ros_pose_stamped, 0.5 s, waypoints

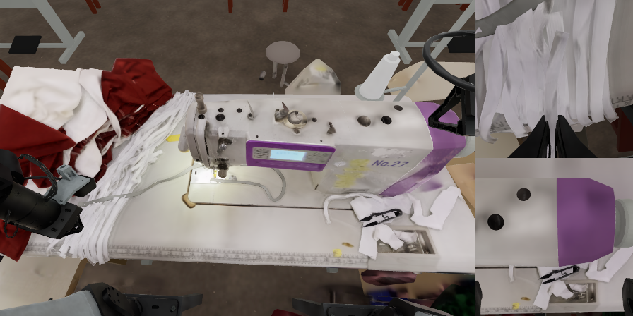R 275 -299 314, 46 -1 -89, 0 -100 1, 98. L 166 402 57, -2 -1 -100, -23 -97 2, 7. Camera 63 16 552, 51 4 -86, 4 -100 -3
right_pose: {position: {x: 0.2748, y: -0.2988, z: 0.3140}, orientation: {x: 0.971, y: 0.002, z: 0.239, w: 0.006}}
right_gripper: {position: 0.0982}
left_pose: {position: {x: 0.1656, y: 0.4024, z: 0.0575}, orientation: {x: 0.993, y: -0.114, z: -0.010, w: 0.008}}
left_gripper: {position: 0.0075}

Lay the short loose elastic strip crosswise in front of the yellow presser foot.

left_pose: {position: {x: 0.1756, y: 0.3051, z: 0.0673}, orientation: {x: 0.937, y: -0.333, z: 0.077, w: -0.076}}
left_gripper: {position: 0.0000}
